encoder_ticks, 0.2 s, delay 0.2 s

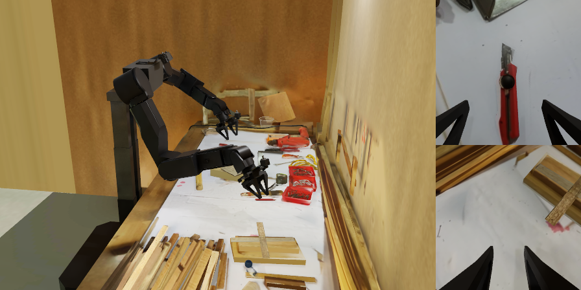R joints -28 9 -12 -78 7 -26 66, 544 -421 106, 53 -45 -72, -65 -76 0, 37. L joints 25 -69 -55 110 63 10 -43, 365 323 75, 42 -21 -88, -47 -88 -1, 85. Camera 539 -1823 807, -11 93 -34, 99 12 0
1727,2149,1914,1156,2125,1756,2801,37,2332,1268,1419,3296,2770,2166,1557,85

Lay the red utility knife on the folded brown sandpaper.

1727,2149,1914,1156,2125,1756,2801,38,2331,1271,1418,3290,2773,2157,1557,86
